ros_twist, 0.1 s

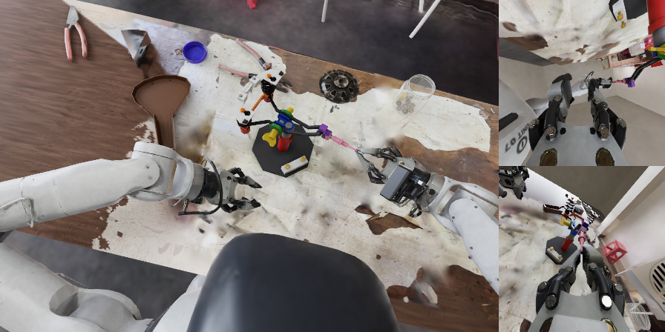R 460 -161 227, 37 92 -8, 81 -28 52, 3. L 322 50 183, 14 -79 -59, 98 2 20, 28. Camera 159 27 868, 31 7 -95, 22 -98 0

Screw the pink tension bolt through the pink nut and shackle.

right_twist: {linear: {x: 0.002, y: 0.002, z: -0.003}, angular: {x: 0.73, y: 1.73, z: -0.17}}
right_gripper: {position: 0.000}
left_twist: {linear: {x: 0.000, y: 0.000, z: 0.000}, angular: {x: 0.00, y: 0.00, z: 0.00}}
left_gripper: {position: 0.029}
